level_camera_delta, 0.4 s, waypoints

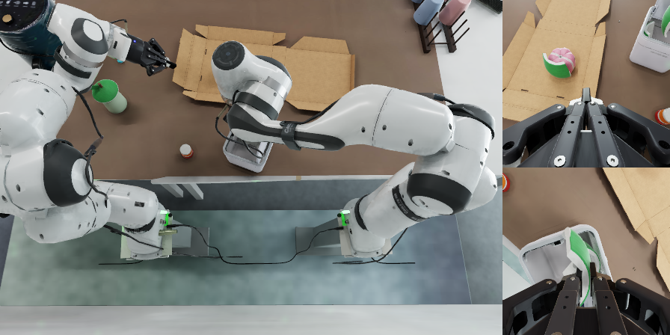R -27 908 429, 6 99 8, 64 -10 76, 11. L -260 910 605, 71 70 6, 8 0 -100, 0. Camera 1131, 0 96 27, 100 0 0

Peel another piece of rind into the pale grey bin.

R507497478504476497490 L500500498500500501500
